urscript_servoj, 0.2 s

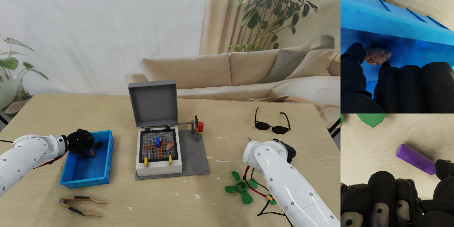R joints -81 -58 69 -89 -84 59 53, 463 -379 45, 29 8 -95, -28 96 0, 39, tips -23 -106 223, -16 -165 199, -1 -115 125, 6 -114 112, 16 -123 108. L joints 55 -47 -40 -43 84 -35 28, 511 367 24, -9 -15 -98, 87 -50 -1, 35, tips -11 123 209, 1 163 195, 0 121 121, 2 119 99, 18 123 95. Camera 87 -23 721, 68 5 -74, 1 -100 -5
servoj([-1.4219, -1.0193, 1.1999, -1.5569, -1.4717, 1.0212, 0.9279]) # right
rq_move(150) # right
set_thumb([-0.023, -0.106, 0.223]) # right
set_index([-0.016, -0.165, 0.199]) # right
set_middle([-0.001, -0.115, 0.125]) # right
set_ring([0.006, -0.114, 0.112]) # right
set_little([0.016, -0.123, 0.108]) # right
servoj([0.9561, -0.8286, -0.6945, -0.7586, 1.4735, -0.6051, 0.4877]) # left
rq_move(166) # left
set_thumb([-0.011, 0.123, 0.209]) # left
set_index([0.001, 0.163, 0.195]) # left
set_middle([0.000, 0.121, 0.121]) # left
set_ring([0.002, 0.119, 0.099]) # left
set_little([0.018, 0.123, 0.095]) # left

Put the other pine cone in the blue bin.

rq_move(140) # right
set_index([-0.016, -0.164, 0.199]) # right
servoj([0.9954, -0.7130, -0.7572, -0.9810, 1.3593, -0.6491, 0.3302]) # left
rq_move(156) # left
set_thumb([-0.010, 0.123, 0.209]) # left
set_index([0.002, 0.163, 0.195]) # left
